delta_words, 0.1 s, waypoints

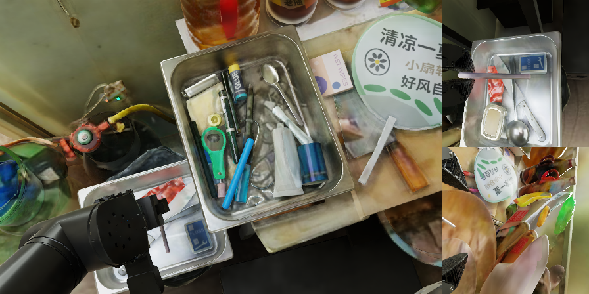R 682 479 273, -50 58 65, 80 2 60, 92. L -126 847 123, 9 96 25, -95 15 -26, 8. Camera 757, 1 96 28, 100 -1 0

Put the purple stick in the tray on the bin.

L right 14 down 96 near 6 tipnear 2 cw 1 tipleft 1 close 8
